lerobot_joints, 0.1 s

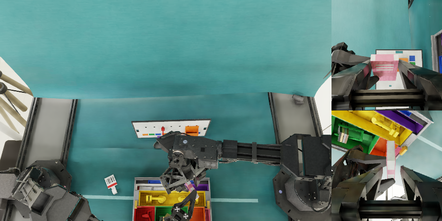R joints -7 19 -9 17 93 50, -5 -60 182, -30 -18 -94, 51 -86 0, 26. L joints -26 39 3 98 82 -43, -34 -71 158, 80 -61 1, 0 -1 -100, 38. Camera -147 -4 1031, 42 3 -91, 2 -100 -2
{"right_j1.pos": -7.2, "right_j2.pos": 19.0, "right_j3.pos": -9.0, "right_j4.pos": 16.6, "right_j5.pos": 92.9, "right_j6.pos": 50.4, "right_grip.pos": 43, "left_j1.pos": -25.6, "left_j2.pos": 38.9, "left_j3.pos": 3.1, "left_j4.pos": 98.2, "left_j5.pos": 81.7, "left_j6.pos": -42.7, "left_grip.pos": 63}

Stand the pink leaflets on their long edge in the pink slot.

{"right_j1.pos": -7.2, "right_j2.pos": 19.0, "right_j3.pos": -9.0, "right_j4.pos": 16.6, "right_j5.pos": 92.9, "right_j6.pos": 50.2, "right_grip.pos": 39, "left_j1.pos": -25.6, "left_j2.pos": 38.9, "left_j3.pos": 3.1, "left_j4.pos": 98.2, "left_j5.pos": 81.7, "left_j6.pos": -42.7, "left_grip.pos": 44}
